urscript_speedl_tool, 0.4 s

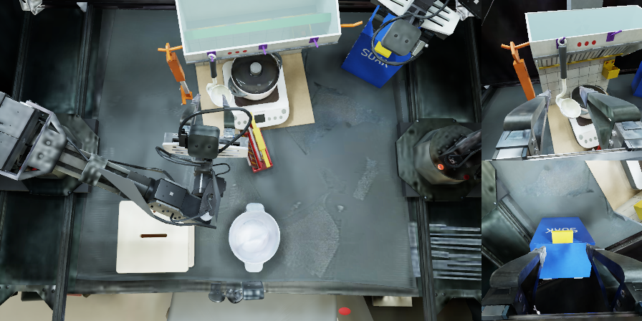R 313 657 390, -4 100 -4, -86 -1 51, 55. L -55 632 242, 6 10 99, 100 2 -6, 40. Camera 870, 0 98 20, 100 0 0

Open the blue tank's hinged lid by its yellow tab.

speedl(in_tool([0.000, 0.000, 0.000, 0.00, 0.00, 0.00]), a=5) # right
rq_move(33) # right
speedl(in_tool([-0.071, -0.096, -0.027, 0.13, -1.10, -0.07]), a=5) # left
rq_move(93) # left
